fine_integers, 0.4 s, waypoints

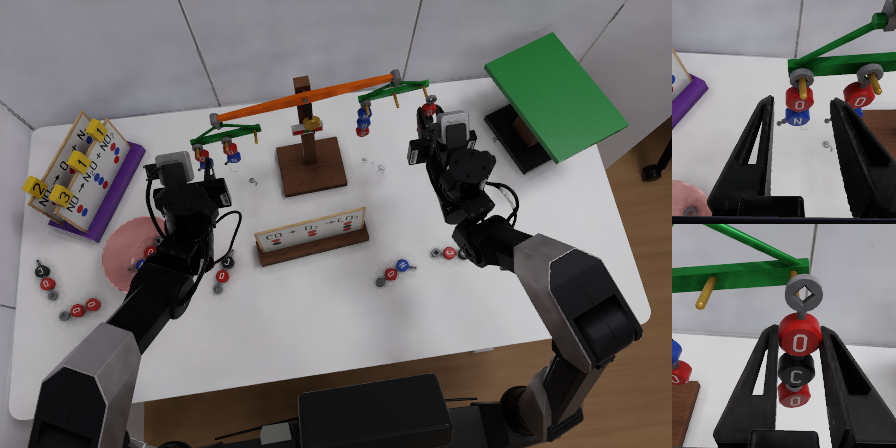R 496 -203 217, 99 2 -14, 3 -100 2, 23. L 457 191 218, 93 3 -37, 4 -100 1, 38. Camera 84 16 944, 32 -5 -95, -15 -99 0
49617,-20343,21696,-23682,-481,-20580,2342,45690,19149,21832,-25889,-596,-17649,3777

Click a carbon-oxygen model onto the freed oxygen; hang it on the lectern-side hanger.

48510,-20413,22100,-23743,-310,-20544,0,45686,19154,21847,-25889,-595,-17646,3768
